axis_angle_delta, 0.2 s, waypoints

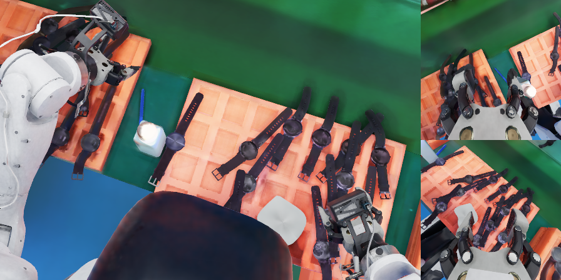R 341 -225 164, 62 53 -58, 68 -73 7, 75. L 471 290 206, 62 -25 -75, -40 -92 -2, 71. Camera 146 -20 1218, 21 7 -97, 33 -94 0

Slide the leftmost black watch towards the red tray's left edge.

right position: 0.0 0.3 -0.6; rotation: -0.40 0.32 0.86 14.6; gripper: 5.2
left position: 0.5 -2.7 -0.4; rotation: 0.19 0.73 -0.65 5.5; gripper: 4.7
